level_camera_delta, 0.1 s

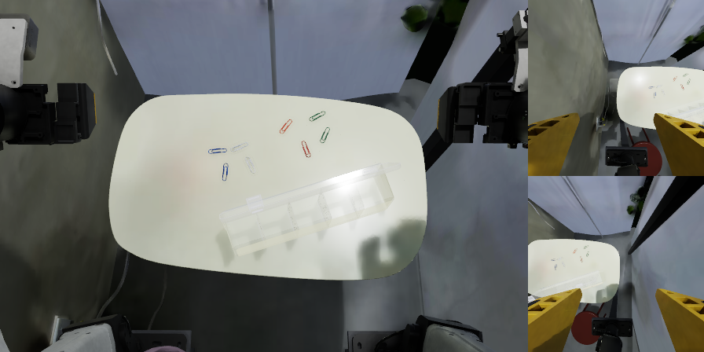R 267 552 269, -2 88 47, 100 2 0, 94. L -274 542 276, -1 86 50, 100 1 0, 94. Camera 853, -1 94 33, 100 1 0

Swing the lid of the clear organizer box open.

L512502496501505502494
